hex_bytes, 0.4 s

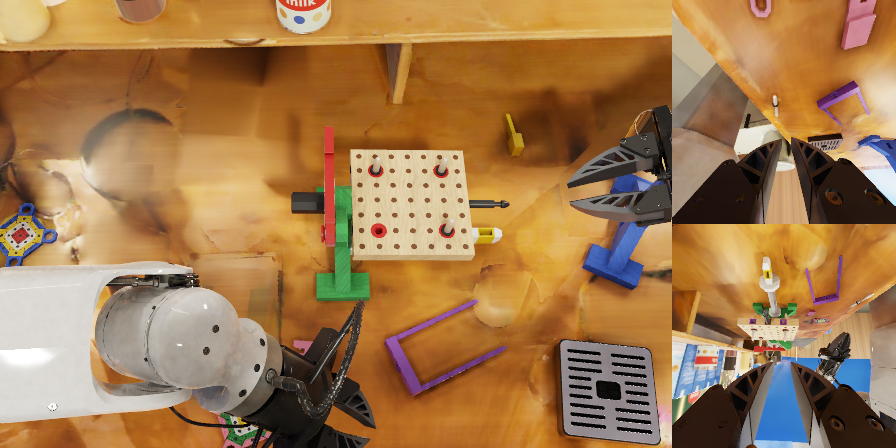R 258 559 296, -89 45 0, 0 2 -100, 21. L 27 667 70, 61 77 -20, 32 -1 95, 21. Camera 784, 0 91 42, 100 0 0

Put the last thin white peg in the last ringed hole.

800800800800800800C018DD7788F77FC7D57E9C1F
